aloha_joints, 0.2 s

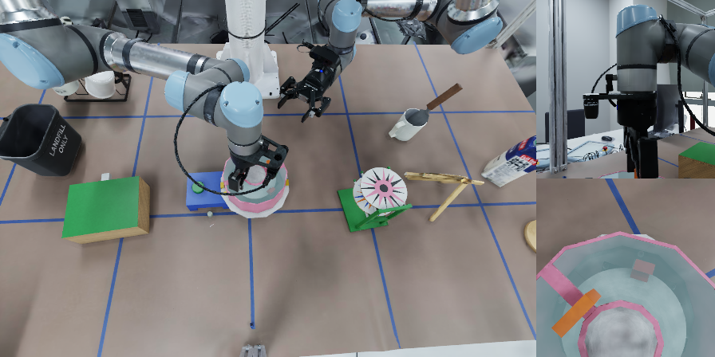R joints 37 -32 77 -97 115 0, 533 -13 149, 0 0 -100, 88 -48 0, 87. L joints -8 -107 -122 8 44 -187, 393 116 250, 77 -63 0, -63 -77 0, 76. Camera 852 -1 823, -41 6 -91, 6 100 4
[-0.142, -1.860, -2.133, 0.139, 0.766, -3.257, 0.87, 0.649, -0.562, 1.350, -1.692, 2.001, -0.002, 0.99]

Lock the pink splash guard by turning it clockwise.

[-0.142, -1.860, -2.133, 0.139, 0.766, -3.257, 0.87, 0.634, -0.549, 1.340, -1.691, 1.991, -0.033, 1.00]
